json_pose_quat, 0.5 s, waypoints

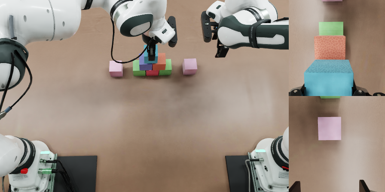R 439 -287 183, 0 -1 -100, 100 2 0, 89. L 424 0 173, -2 0 -100, -100 -1 2, 59. Camera -98 24 1029, 35 1 -94, -1 -100 -1
{"right": {"position": [0.439, -0.287, 0.183], "rotation": [0.002, 0.701, 0.713, -0.002], "gripper": 0.089}, "left": {"position": [0.424, 0.000, 0.173], "rotation": [0.005, 0.710, -0.704, -0.007], "gripper": 0.059}}

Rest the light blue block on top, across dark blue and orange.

{"right": {"position": [0.441, -0.286, 0.183]}, "left": {"position": [0.428, -0.009, 0.157], "rotation": [0.001, 0.711, -0.703, -0.001], "gripper": 0.019}}
